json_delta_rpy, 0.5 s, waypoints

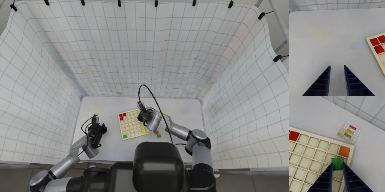R 466 40 44, 48 33 -81, 56 -83 0, 22. L 369 340 72, 70 0 -71, 0 -100 -1, 30. Camera 58 14 1244, 42 1 -91, 2 -100 0

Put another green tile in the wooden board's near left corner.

{"right": {"position": {"x": -75.7, "y": 68.6, "z": 4.6}, "rotation": {"roll": 0.1, "pitch": -0.5, "yaw": 36.9}, "grip": 0.11}, "left": {"rotation": {"roll": -0.1, "pitch": 0.0, "yaw": -0.1}, "grip": 0.28}}
